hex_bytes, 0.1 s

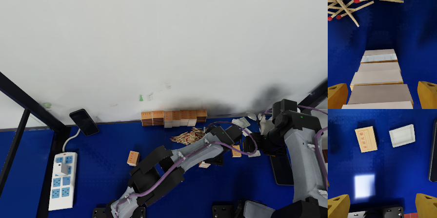R 346 692 196, 0 100 -1, 99 0 -15, 65. L 170 797 189, 1 100 0, 99 -1 -16, 68. Camera 846, 0 88 47, 100 1 0

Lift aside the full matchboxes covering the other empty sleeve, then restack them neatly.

8008008008008008004AF80080080080080080043F
